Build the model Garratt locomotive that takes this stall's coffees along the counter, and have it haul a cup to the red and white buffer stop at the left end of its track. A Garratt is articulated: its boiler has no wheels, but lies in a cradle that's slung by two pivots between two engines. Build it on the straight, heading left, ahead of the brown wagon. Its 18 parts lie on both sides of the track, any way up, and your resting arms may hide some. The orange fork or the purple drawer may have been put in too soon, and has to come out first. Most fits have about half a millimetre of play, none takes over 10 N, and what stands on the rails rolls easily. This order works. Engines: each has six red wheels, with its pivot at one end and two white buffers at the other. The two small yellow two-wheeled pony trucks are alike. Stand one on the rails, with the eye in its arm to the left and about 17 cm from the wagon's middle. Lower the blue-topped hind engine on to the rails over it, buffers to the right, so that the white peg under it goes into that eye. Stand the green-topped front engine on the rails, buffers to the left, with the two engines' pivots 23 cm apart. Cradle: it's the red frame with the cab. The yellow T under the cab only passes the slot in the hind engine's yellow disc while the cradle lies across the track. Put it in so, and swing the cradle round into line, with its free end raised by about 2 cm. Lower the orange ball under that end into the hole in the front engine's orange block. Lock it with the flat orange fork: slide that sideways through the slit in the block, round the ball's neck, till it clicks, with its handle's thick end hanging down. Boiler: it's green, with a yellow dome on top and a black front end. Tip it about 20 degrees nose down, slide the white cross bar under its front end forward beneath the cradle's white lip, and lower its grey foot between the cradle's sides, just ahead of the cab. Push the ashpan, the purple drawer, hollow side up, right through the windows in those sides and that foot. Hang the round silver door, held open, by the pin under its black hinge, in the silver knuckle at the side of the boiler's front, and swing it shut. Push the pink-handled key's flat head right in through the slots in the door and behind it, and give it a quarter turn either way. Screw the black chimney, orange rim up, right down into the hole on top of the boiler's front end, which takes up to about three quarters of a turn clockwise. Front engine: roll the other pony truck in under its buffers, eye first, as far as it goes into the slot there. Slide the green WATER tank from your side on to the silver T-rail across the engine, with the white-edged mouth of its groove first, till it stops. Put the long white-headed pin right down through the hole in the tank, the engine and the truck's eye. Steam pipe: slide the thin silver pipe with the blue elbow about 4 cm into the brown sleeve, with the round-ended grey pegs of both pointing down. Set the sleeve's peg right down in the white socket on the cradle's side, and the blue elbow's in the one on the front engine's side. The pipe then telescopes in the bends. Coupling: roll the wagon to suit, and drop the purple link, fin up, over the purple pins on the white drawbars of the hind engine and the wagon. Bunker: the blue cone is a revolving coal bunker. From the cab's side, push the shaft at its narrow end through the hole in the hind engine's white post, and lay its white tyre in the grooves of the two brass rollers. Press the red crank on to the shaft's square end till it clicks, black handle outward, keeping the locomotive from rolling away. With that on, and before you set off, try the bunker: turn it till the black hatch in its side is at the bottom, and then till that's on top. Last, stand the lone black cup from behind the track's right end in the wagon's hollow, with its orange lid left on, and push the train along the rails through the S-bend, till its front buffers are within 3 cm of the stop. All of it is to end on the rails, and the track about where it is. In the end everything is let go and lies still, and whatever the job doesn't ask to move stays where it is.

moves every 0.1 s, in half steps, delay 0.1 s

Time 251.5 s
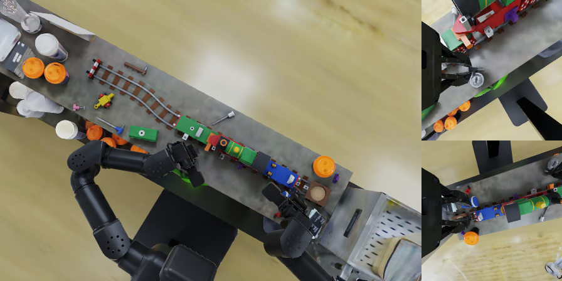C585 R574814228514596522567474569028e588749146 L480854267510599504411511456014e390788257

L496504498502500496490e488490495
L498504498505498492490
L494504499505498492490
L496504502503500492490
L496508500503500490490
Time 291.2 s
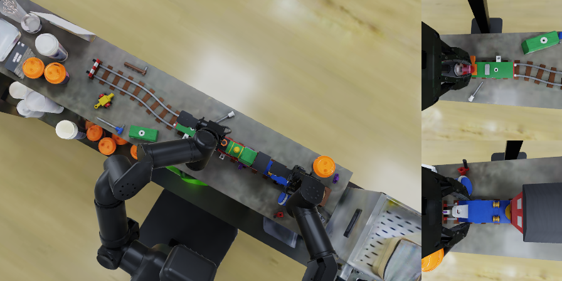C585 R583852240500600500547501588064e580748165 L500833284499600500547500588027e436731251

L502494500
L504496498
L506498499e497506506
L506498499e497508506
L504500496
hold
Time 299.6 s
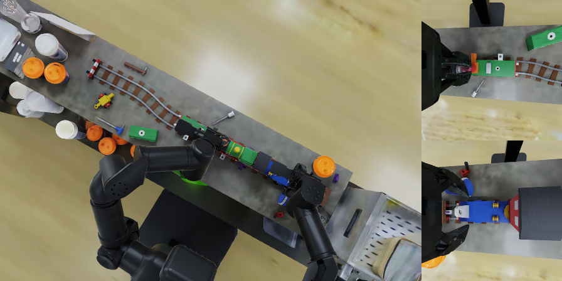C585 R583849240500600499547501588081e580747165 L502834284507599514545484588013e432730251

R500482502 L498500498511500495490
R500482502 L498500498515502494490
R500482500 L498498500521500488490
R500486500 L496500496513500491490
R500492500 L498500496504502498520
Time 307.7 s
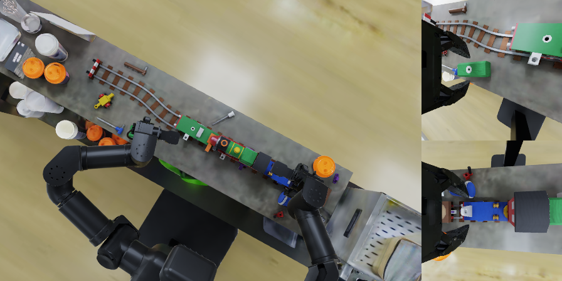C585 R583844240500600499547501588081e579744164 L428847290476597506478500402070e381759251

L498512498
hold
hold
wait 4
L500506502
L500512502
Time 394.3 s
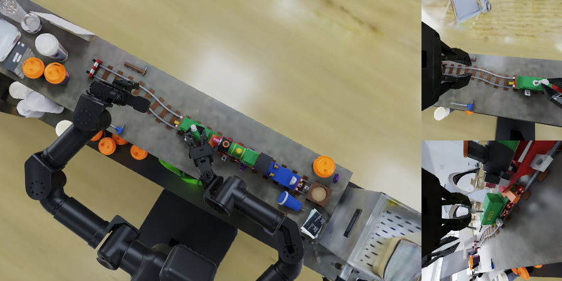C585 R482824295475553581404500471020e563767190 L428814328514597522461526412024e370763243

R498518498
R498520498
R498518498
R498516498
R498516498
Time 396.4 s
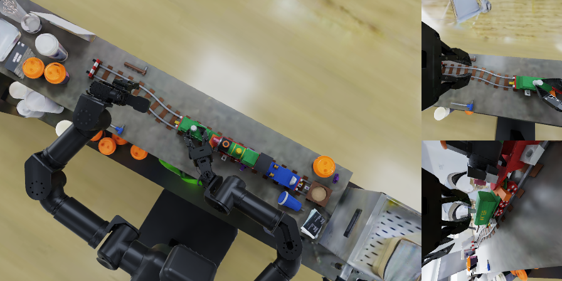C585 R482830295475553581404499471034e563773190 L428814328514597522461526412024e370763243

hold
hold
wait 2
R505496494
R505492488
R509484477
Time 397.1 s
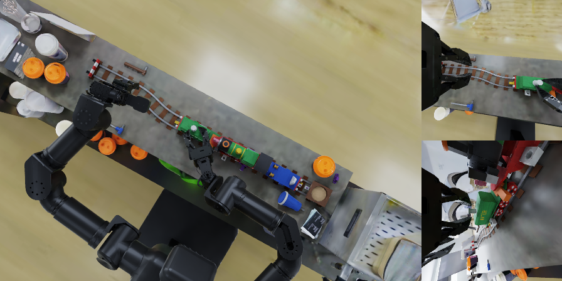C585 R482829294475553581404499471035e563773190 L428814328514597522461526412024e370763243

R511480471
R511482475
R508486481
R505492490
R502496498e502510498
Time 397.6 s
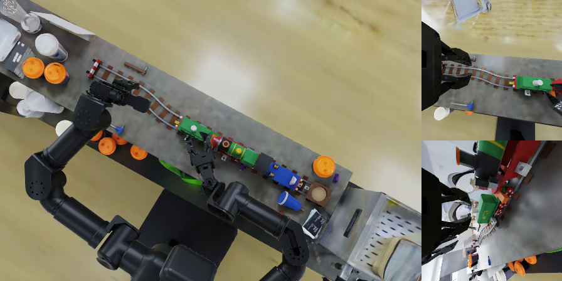C585 R484825289475553581404499471035e567771187 L428814328514597522461526412024e370763243

Re500512500
hold
hold
R504502500
hold
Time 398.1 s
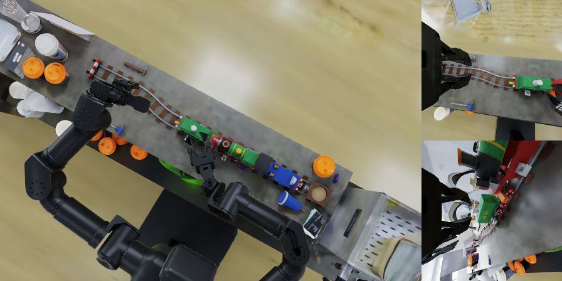C585 R484825289475553581404499471035e568772187 L428814328514597522461526412024e370763244

hold
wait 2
R507482495498500502500 L495514513502500504500
R515464490496498504500 L489528527505498509500
R526432487493496507500 L481550544508496519500
R534416482491496509500 L476562556509496525500
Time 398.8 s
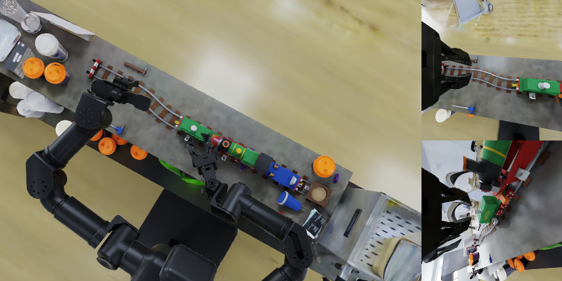C585 R486822287473556579405496470035e570769184 L426817332510596525461527412024e372762245

R545396479493496511500 L468578569511494531500
R551388475491496513500 L463590579513494534500
R566388469488496515500 L461596580512494536500
R576390466486494517500e532460441 L459596580512492536500
R593418456482494520500e537480436 L466586571511494531500
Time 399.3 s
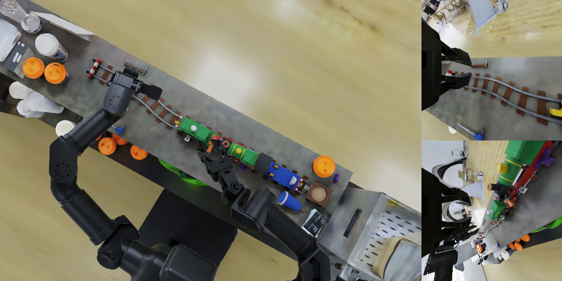C585 R498797277460562568409480465035e579757171 L417837354481590538458528413024e388759255

R602440449479494526500 L470576559509494527500
R613468442477494526500 L477558544508496521500
R615480440477494526500 L484546533506498517500
R615490438475494526500 L492526515503498508500
R615492438475494526500 L498512504
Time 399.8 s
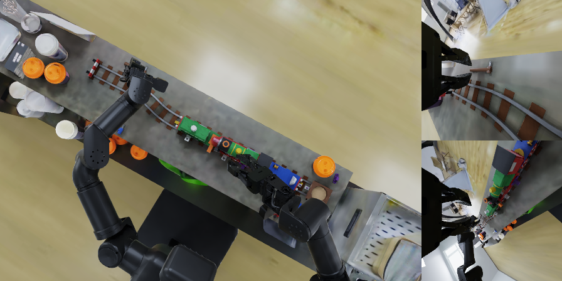C585 R521790262442564551418455464035e585754159 L413849364466584543457527414024e403764262

R613490440477494524500e507512487
R611492439480494522500e505510492
R594494446484496520496 L504502498
R582494452488498515500 L504502498
R558494464493498509500 L504502500
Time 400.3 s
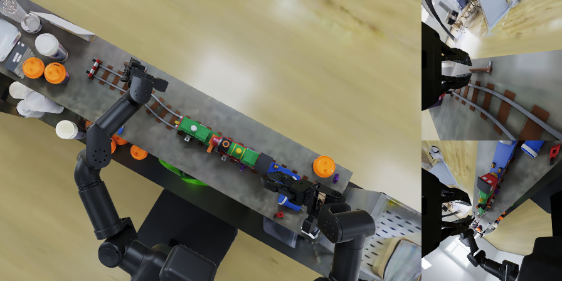C585 R547789246428560535431435469034e587756155 L412850365465583543457527414024e404765263

R543496472495498508500
R522498484e499480488
R507502495e499482492
hold
hold
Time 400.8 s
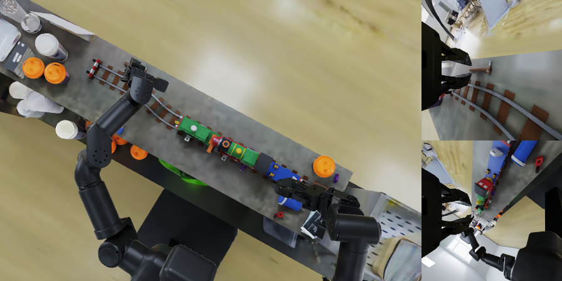C585 R555789241425558532434431471033e588754152 L412850365465583543457527414024e404765263

hold
hold
L498506502
L496510504
L494512503
L495510506
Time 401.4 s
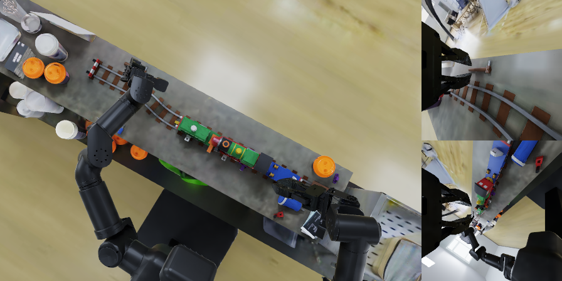C585 R555789241425558532434431471033e587754152 L412851365466583543457527414024e405766263

L495510506
L496508504
L496508502
L498506504498500498500
L498506504
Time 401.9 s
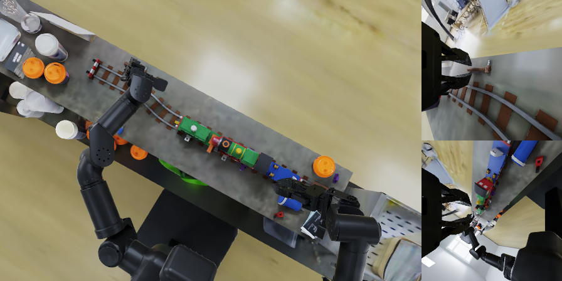C585 R555789241425558532434431471033e587754152 L411853366466584543457527414024e405767263

L496504504
L498506502
L498504502
L498504502
hold
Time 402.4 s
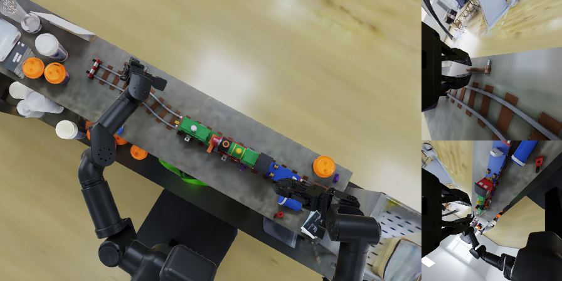C585 R555789241425558532434431471033e587754152 L410854367466584543457527414024e406768263

L500504502
L498504502
L498504502
L498504502
L498504502
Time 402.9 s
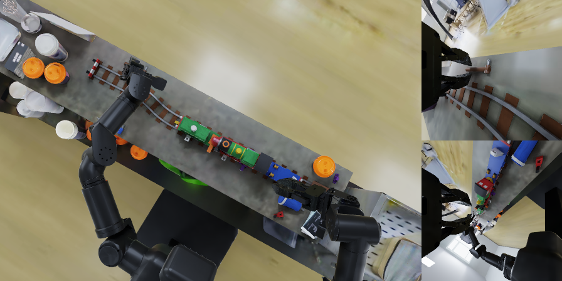C585 R555789241425558532434431471033e587754152 L410855367466584543457527414024e407769264

L498506502
L498506502
hold
L500504498500500500476
L500504498500500500476
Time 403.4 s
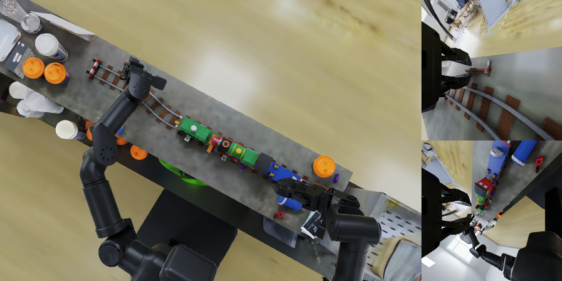C585 R555789241425558532434431471032e587754152 L410856368466584543457527414021e407770264

L500502498498500500483
L498502498498500500487
L498502498500500500487
L498502498500500502487
L498502498
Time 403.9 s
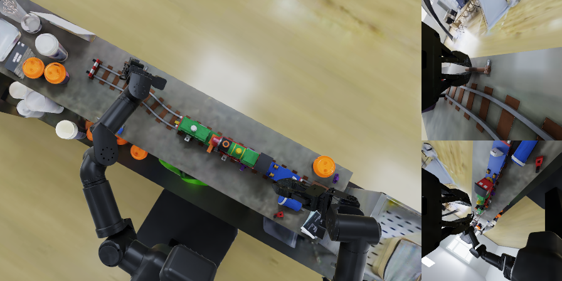C585 R555789241425558532434431471032e587754152 L410856368467584543457527414015e407770264

L498502498
L498502498
L498502498
L498502498
L498502498
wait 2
L507488491496498498490
L514474481494498495490
L526452479495496493490
Re494478495 L528438479495494491490
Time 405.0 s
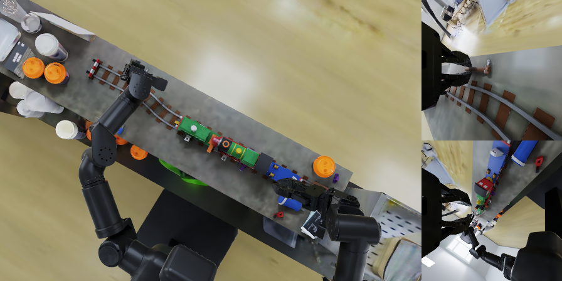C585 R555789241425558532434431471032e587753152 L412854365466586539458524412015e406767263

Re495472493 L541418470493494489490
R506500497 L547404459489492487490
R502496498 L557390456490492485490
L559384456490492485490
L559384452488492485490
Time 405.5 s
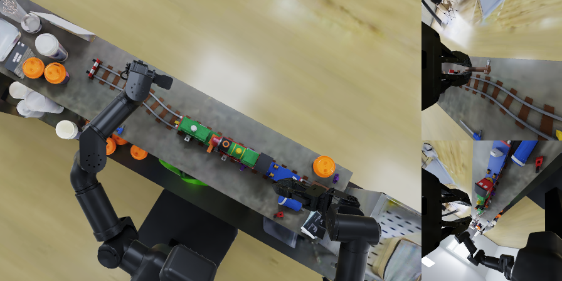C585 R555789241425558532434431471032e587750151 L422834353472592526466516407015e404756261

Re494480497 L564386450488492485490e501460488
Re492476497 L570398443486492482490e507464491
L579412436484490480490
L584436427480488480490
L591454419478488478490
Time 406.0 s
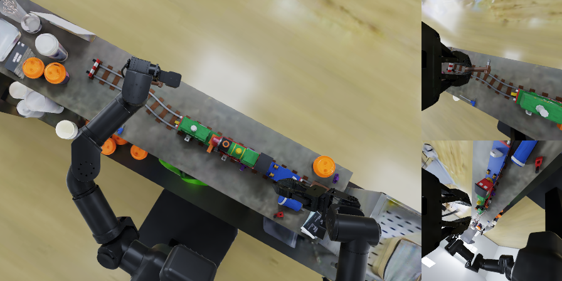C585 R555789241425558533434431471032e586747150 L440811334485599506478502402015e406746258

L592476413476486477490
Re494484501 L594484411474486477490
Re492482499 L594492409474486477490
L592496409474486479490
L592496409472486479490e518488498
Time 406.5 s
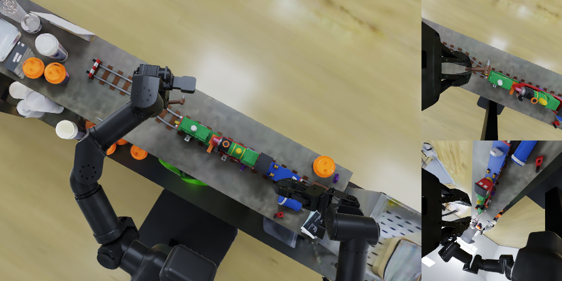C585 R555789241425558532434431471032e585745150 L460808313504598483489483402015e409744258

L592496409472486477490e516492500
L588492413476486479490
L590492411474486477490
Re494484499 L590496409472486477490
Re492482499 L588498409472486477490
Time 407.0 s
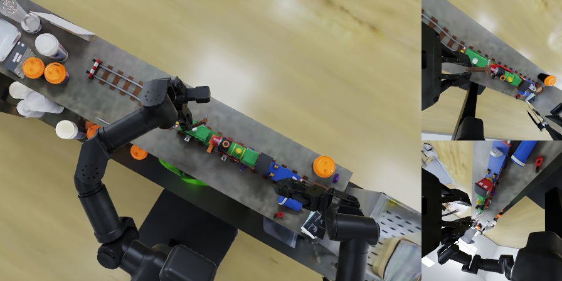C585 R555789241425557532434431470032e585745150 L483807289526588461497460408015e413745259

R504502498 L588500409474486479490
L586500409476486481490
L584502410478490484490
L580506414480492484490
R487506507 L577510418483492486490
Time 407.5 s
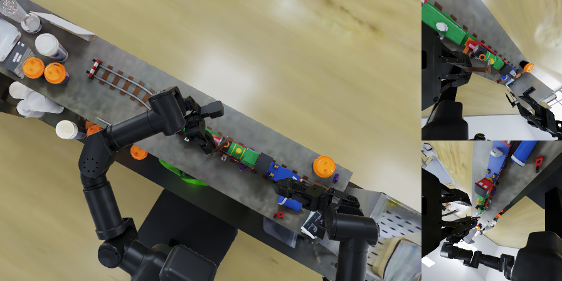C585 R555789241425558532434431471032e584743150 L506808266546572448499442419015e415753262

R474512515 L575512420485492488490e510520505
R457522524 L570512427487494489490e510512503
R446528530 L561516434489494493490
R443534526e493504523 L546512449492496495490
R445538522e496506522 L535510459494498495490
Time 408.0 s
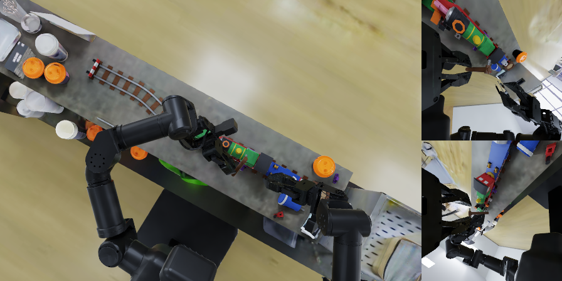C585 R544793247425557533434431470032e584744153 L525811246557559442498431427015e417759264

R460536516 L518504480
R468528513 L505502492
R483516506
R494508499
hold
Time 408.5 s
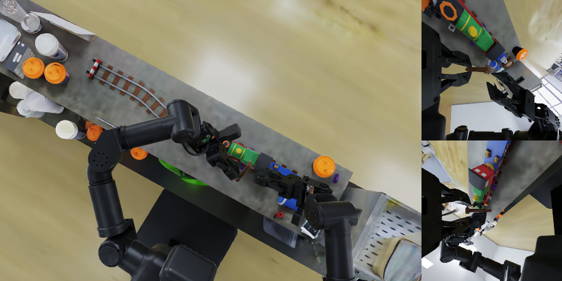C585 R538799250425558532434431470032e583745155 L527812244558557442497430428014e418760264

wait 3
R496512504498502498500
R487520507
R483522506
R490514503
R492510503
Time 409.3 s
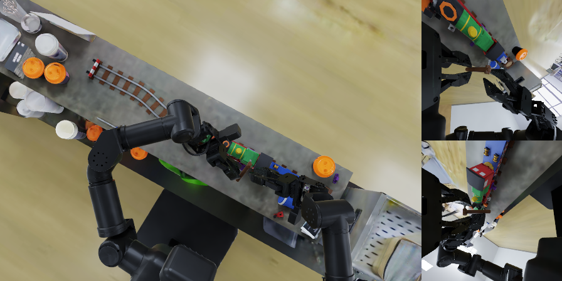C585 R535802251426559532433431472032e584746156 L527812244558558442497431428014e418760264

R489508505
R488510503
R488510503
R490510503
R487510505
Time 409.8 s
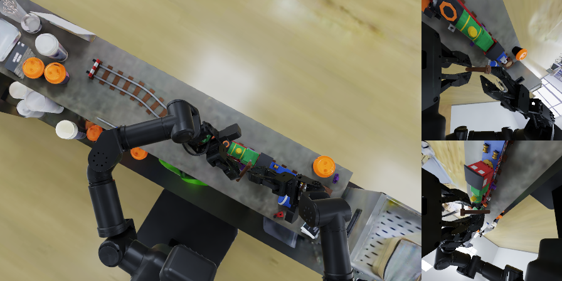C585 R533804252426559533433431471032e583746157 L527812244558558442497431428014e418760264

R492506503
R496504500500500498467
R500502500500500498467
R500498500500500500476
R504500500500500498486
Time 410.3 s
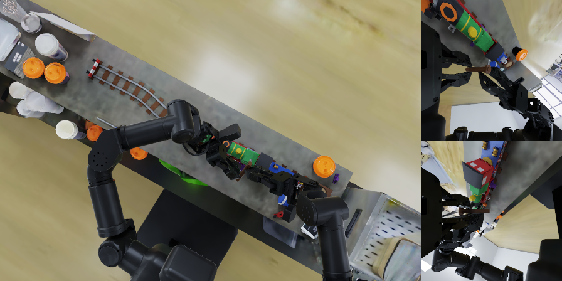C585 R532804252426559532433431471014e583747157 L527812244558558442497431428014e418760264

R504502500500500498486
R504502500500500498486
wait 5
L498500498500500500519
L498500498500500500519
L498500500500500500516
R494496499 L499502506502500502507
R494494499 L499504506
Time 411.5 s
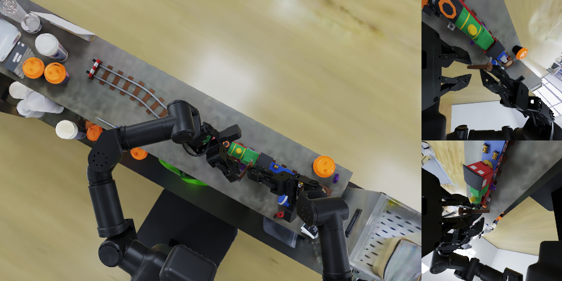C585 R533805252427560533432433471015e583747157 L527811243557557441497430429031e418760264

R496496500 L501504506
R496498500 L501504506
R496498500 L501504506
R496498500 L492498515
R496498500 L484490522
R496498500 L474476537
